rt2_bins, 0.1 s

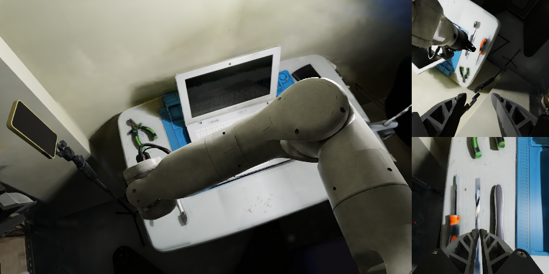R 362 68 63, 31 4 -95, 12 -99 0, 4. L 300 268 352, 32 -33 -89, -46 77 -45, 34. Camera 116 6 860, 40 -12 -91, -28 -96 0

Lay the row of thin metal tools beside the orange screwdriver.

0 129 128 124 128 128 128 255 128 128 128 128 128 128 148
